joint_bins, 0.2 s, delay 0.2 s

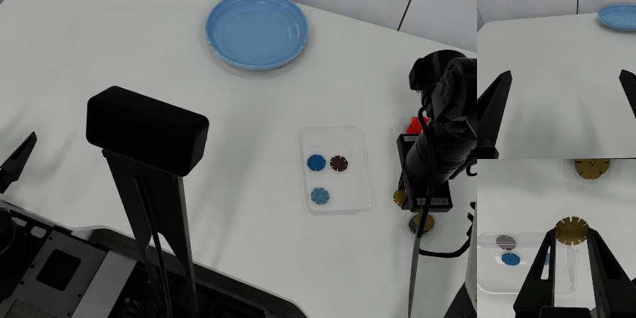R joints 18 105 -80 64 1 85, 259 -247 76, 0 1 -100, -92 -38 -1, 28. L joints 0 1 -1 0 -2 3, 123 325 116, 100 -3 -3, -3 -100 -6, 97. Camera -92 -132 690, 45 18 -87, 37 -93 0

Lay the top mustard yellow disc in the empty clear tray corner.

145 137 117 130 128 145 70 128 128 128 128 128 128 255
